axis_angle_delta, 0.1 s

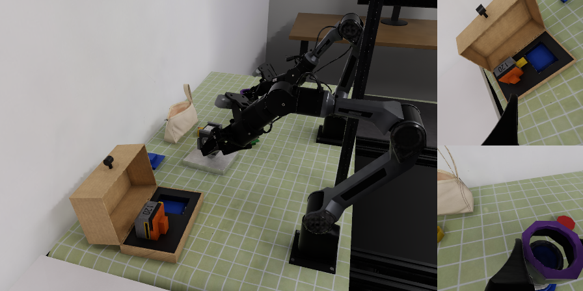R 342 -358 111, 84 -22 -50, -26 -97 0, 62. L 257 307 254, 72 -2 -69, -39 -84 -39, 69. Camera 0 1059 745, 27 -81 -52, -95 -32 0

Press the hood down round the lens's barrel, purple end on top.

right position: -0.2 0.0 -0.4; rotation: 0.79 0.52 -0.33 0.7; gripper: 2.1
left position: 0.0 0.0 0.0; gripper: 6.9
